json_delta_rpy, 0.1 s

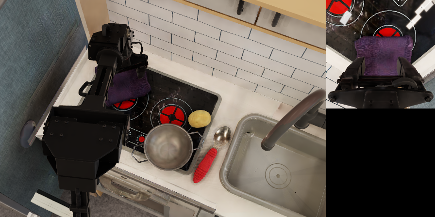R 361 127 53, 1 1 -100, -68 73 0, 55. Camera 29 -121 847, 35 17 -92, 43 -90 0

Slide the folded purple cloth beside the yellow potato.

{"arm": {"position": {"x": 1.6, "y": 2.0, "z": -1.4}, "rotation": {"roll": 0.1, "pitch": 0.0, "yaw": 0.3}, "grip": 1.00}}
